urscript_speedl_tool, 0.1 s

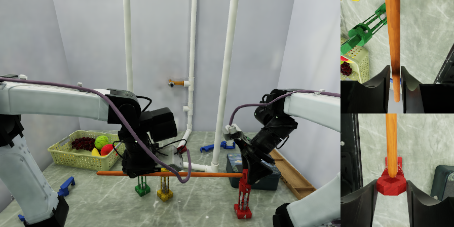R 233 367 462, -56 83 1, 1 -1 100, 37. L -105 357 458, 7 91 41, 0 41 -91, 12. Camera 520, 0 35 94, 100 0 0

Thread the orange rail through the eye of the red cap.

speedl(in_tool([0.021, -0.003, 0.012, 0.00, 0.00, 0.00]), a=5) # right
rq_move(255) # right
speedl(in_tool([0.000, 0.000, 0.000, 0.00, 0.00, 0.00]), a=5) # left
rq_move(255) # left
